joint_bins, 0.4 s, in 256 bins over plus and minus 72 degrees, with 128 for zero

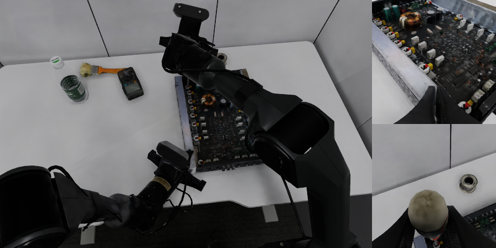R joints 36 126 -108 -51 51 79, 535 -92 215, 77 -18 -61, -29 -95 -9, 28. L joints -68 120 -44 -37 -50 15, 272 -61 62, 72 -53 -45, -60 -80 0, 0. Camera 16 -33 700, 48 -4 -87, -9 -100 0

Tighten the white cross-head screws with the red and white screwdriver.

133 141 100 125 155 138 0 128 128 128 128 128 128 0
